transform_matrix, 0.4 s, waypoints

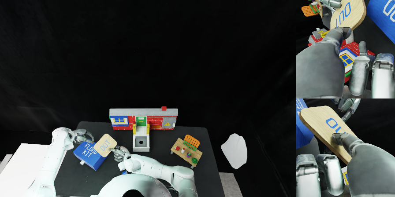R 412 221 152, 8 98 15, -49 -9 86, 5, tips -45 -85 193, -44 -97 192, -26 -72 102, -8 -80 92, 10 -88 83. L 442 340 198, -23 -72 -65, 75 29 -59, 28, tips -44 79 193, -44 116 193, -23 77 100, -6 82 91, 13 89 80. Camera -47 -36 1183, 68 -1 -73, 2 -100 3
right matrix: -0.865 -0.494 0.084 0.412 0.148 -0.092 0.985 0.221 -0.479 0.865 0.153 0.152; gripper: 0.005; thumb: -0.045 -0.085 0.193; index: -0.044 -0.097 0.192; middle: -0.026 -0.072 0.102; ring: -0.008 -0.080 0.092; little: 0.010 -0.088 0.083
left matrix: -0.618 0.751 -0.232 0.442 0.627 0.292 -0.723 0.340 -0.475 -0.592 -0.651 0.198; gripper: 0.028; thumb: -0.044 0.079 0.193; index: -0.044 0.116 0.193; middle: -0.023 0.077 0.100; ring: -0.006 0.082 0.091; little: 0.013 0.089 0.080

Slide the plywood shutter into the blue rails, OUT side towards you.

right matrix: -0.705 -0.697 0.129 0.442 0.277 -0.103 0.955 0.219 -0.653 0.710 0.266 0.159; gripper: 0.000; index: -0.044 -0.096 0.192
left matrix: -0.617 0.733 -0.286 0.460 0.627 0.238 -0.741 0.338 -0.475 -0.637 -0.607 0.217; gripper: 0.029; ring: -0.006 0.082 0.090
